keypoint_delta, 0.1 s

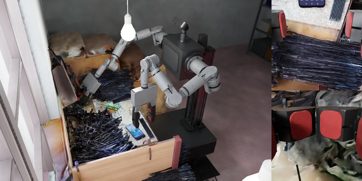R -510 1247 1614, -60 71 -36, -52 0 86, 1. L 57 1121 1249, 1 100 -3, 88 0 48, 106. Camera 1288, 0 56 83, 100 0 0

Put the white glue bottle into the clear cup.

R500502500498501504502500496 L500500500
